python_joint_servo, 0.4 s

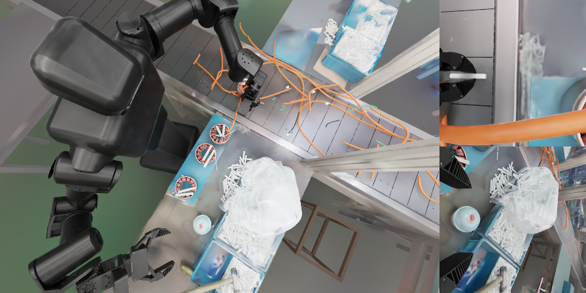R joints 35 -25 -78 -151 -28 70 70, 267 -440 231, 77 31 -56, 38 -92 0, 94. L joints 95 124 82 -111 -2 38 -74, 445 237 32, 0 0 -100, -95 31 0, 7. Camera 371 -159 825, -4 18 -98, 98 21 0
right.servo_j([0.611, -0.436, -1.364, -2.641, -0.482, 1.215, 1.228])
right.gripper.move(0.094)
left.servo_j([1.660, 2.165, 1.428, -1.942, -0.039, 0.664, -1.289])
left.gripper.move(0.007)

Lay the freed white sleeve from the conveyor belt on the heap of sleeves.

left.servo_j([1.591, 2.409, 1.302, -1.910, -0.290, 0.435, -1.080])
left.gripper.move(0.000)
